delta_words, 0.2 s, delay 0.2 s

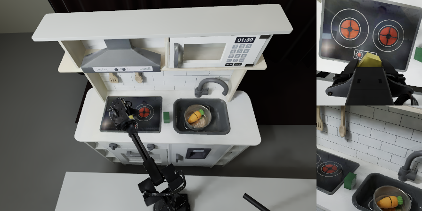R -161 620 316, -2 97 26, 99 -1 13, 38. Camera 775, -6 86 50, 100 7 0

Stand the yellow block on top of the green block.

R right 56 up 5 away 10 cw 1 tipleft 1 close 38
